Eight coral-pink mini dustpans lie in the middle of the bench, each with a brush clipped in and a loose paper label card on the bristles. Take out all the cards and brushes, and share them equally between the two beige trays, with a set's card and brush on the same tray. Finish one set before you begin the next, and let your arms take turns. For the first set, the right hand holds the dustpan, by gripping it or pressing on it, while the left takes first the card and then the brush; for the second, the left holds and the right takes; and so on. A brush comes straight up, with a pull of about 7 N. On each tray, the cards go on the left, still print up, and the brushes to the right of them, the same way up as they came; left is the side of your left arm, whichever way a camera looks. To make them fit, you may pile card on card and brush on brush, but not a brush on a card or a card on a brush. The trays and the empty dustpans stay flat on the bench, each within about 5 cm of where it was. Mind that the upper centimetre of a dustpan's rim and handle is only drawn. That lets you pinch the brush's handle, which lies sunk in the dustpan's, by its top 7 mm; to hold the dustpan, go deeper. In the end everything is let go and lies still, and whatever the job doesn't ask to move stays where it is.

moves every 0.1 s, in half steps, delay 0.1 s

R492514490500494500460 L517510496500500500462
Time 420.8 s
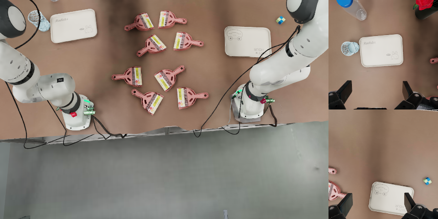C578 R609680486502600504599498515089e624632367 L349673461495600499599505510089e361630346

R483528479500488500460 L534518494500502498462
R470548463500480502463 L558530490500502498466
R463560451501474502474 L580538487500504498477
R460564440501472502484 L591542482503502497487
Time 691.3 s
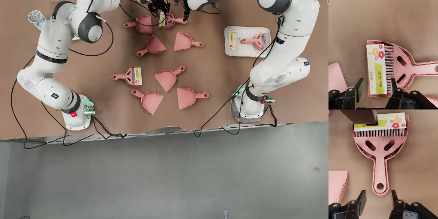C578 R531780465489599501516500599048e607651392 L492781470516599502597485484051e408679381

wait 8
R502514499 L500516500500496500500
R502530499 L500530502500494500500
R502544499 L500542502500490500500
R499554498 L500546502500488500500
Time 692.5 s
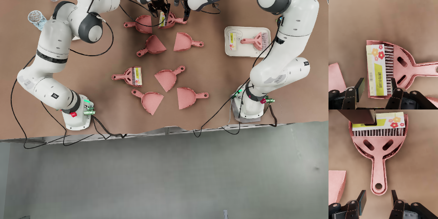C578 R531781466490599502516500599048e607651392 L492783470516599502597484484051e408680381

R497554497 L500542502500488500500
R497542497 L500530502500488500500
R494534499 L499518504502490500500
R494528499 L499510504501492502500
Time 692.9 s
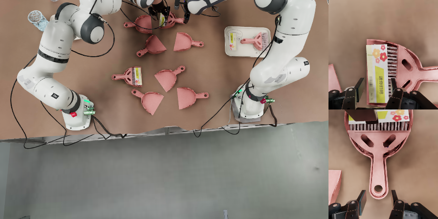C578 R532788466490599502515500599048e606654395 L492789470517599503598484487051e409682382

R494526500 L498506501501492502500
R494528500 L498506501500492502500
R494526500 L498506501501492502500
R494526500 L498506501501492502500
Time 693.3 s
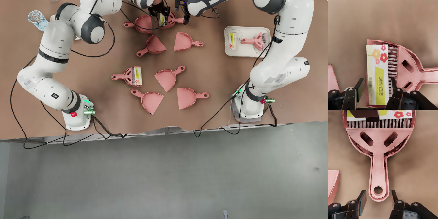C578 R532790466490599502514500599048e605655396 L493790470517599503598484487051e409683382

R493524502 L498504501501494502500
R493520502 L498504501501494502500
R493514502 L498504501501494502500
R493510502 L498504501
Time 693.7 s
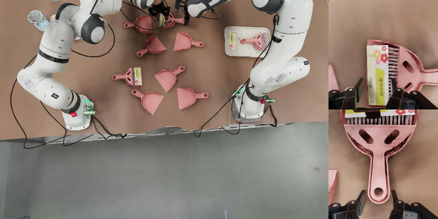C578 R532792465490599502514500599048e605656396 L492790471517599503598484489051e409683382

R491508504
R491508504
R493508504
R493508502
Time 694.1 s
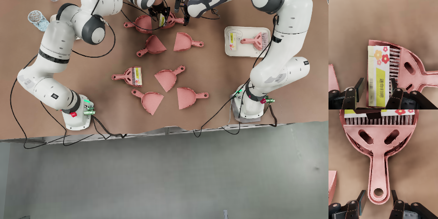C578 R532792465490599502515500599048e605657397 L492791471516599504598485490051e409683382

R495506503
R498504501
hold
hold
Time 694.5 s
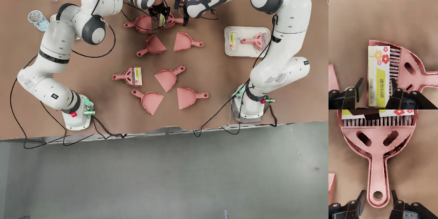C578 R531793466489599502516500599048e604657397 L492791471516599504598485491051e410683382

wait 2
L500504500
L500510500
L500512500
R500498498500498500460 L502518500
R500498498500498500460 L502520500
R500498498500498500460 L503518503
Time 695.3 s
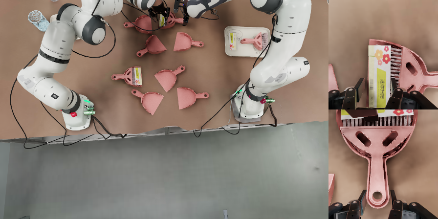C578 R531794466489599502516500599038e604658397 L492792470516599504598485491051e410684382

R500498498500498500467 L503512503
R500498498500498500476 L503508503
R500498498500498500476 L503508503
R500498498500498500476 L503508503
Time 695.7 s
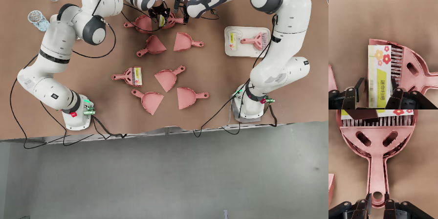C578 R531794466490599502516500599024e604658397 L492793470516599504598485491051e410684382

L503508503
L503508503
L503508503
L503508503
L503506503
L502506500
L502504500
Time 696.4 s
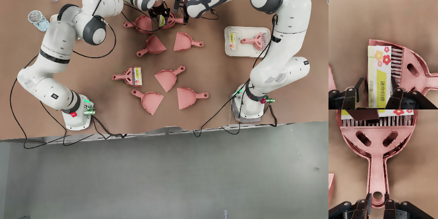C578 R531794466490599502516500599024e604658397 L492794471516599504598485491051e410685382

L502504500
L502504500
L502504500
L502504499
L502504499
L500504498
L500504498
L500504498
L500504498498502500460
L500504498498502500460
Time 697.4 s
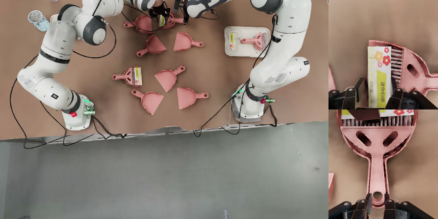C578 R531794466490599502515500599024e604658397 L492794471516599504598484491049e410685382

L500504498498502500460
L499504496498502501460
L499502496498502501461
L499500496498500501461
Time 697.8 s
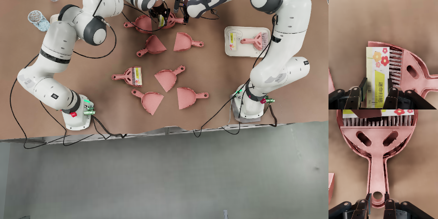C578 R531793466490599502515500599024e604657397 L493794471516599504598484490039e410686382

L499482496
L499462496
L485436494
L471410493
L461396490
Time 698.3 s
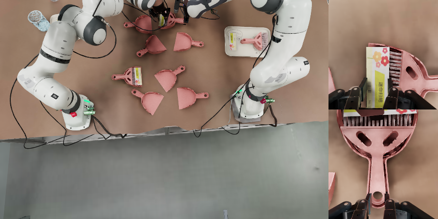C578 R531793465490599502514500599024e604657397 L493791472517598505598484490039e409684382

R503502505 L431406480497498503490
R506504508 L404424471495496505490
R508504508 L388442463494496507490
R507504512498496500490 L378456461495496505490
